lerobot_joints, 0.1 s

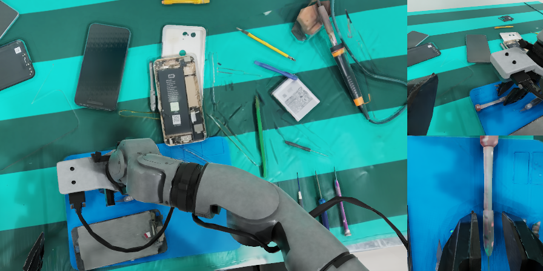R joints -81 18 67 53 29 45 33, 234 176 14, -2 45 -89, 100 3 -1, 19. L joints 16 19 74 -40 -23 47 -80, 167 273 180, 88 -40 -24, -40 -92 7, 80. Camera 148 17 859, 16 -2 -99, -14 -99 0
{"right_j1.pos": -80.7, "right_j2.pos": 17.8, "right_j3.pos": 67.0, "right_j4.pos": 52.8, "right_j5.pos": 29.2, "right_j6.pos": 45.5, "right_j7.pos": 33.4, "right_grip.pos": 24, "left_j1.pos": 15.8, "left_j2.pos": 19.1, "left_j3.pos": 74.1, "left_j4.pos": -39.8, "left_j5.pos": -22.6, "left_j6.pos": 47.4, "left_j7.pos": -80.4, "left_grip.pos": 100}

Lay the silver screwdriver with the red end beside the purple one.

{"right_j1.pos": -80.5, "right_j2.pos": 18.0, "right_j3.pos": 67.7, "right_j4.pos": 53.7, "right_j5.pos": 28.8, "right_j6.pos": 44.9, "right_j7.pos": 34.0, "right_grip.pos": 0, "left_j1.pos": 15.8, "left_j2.pos": 19.1, "left_j3.pos": 74.1, "left_j4.pos": -39.8, "left_j5.pos": -22.6, "left_j6.pos": 47.4, "left_j7.pos": -80.4, "left_grip.pos": 100}
